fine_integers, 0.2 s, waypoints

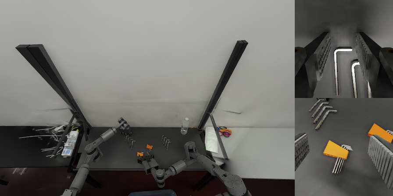R 383 43 91, 77 33 -55, 27 -95 -18, 68. L 620 197 18, 15 -3 -99, -16 -99 1, 30. Camera -48 1 1213, 70 -2 -72, -6 -100 -3
38277,4301,9086,-25234,-2323,-13073,6826,62026,19683,1758,31047,-2469,2346,3008

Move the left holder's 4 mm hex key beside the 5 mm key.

38277,4301,9086,-25234,-2323,-13073,6992,61994,19720,2432,31063,-2484,2337,3083
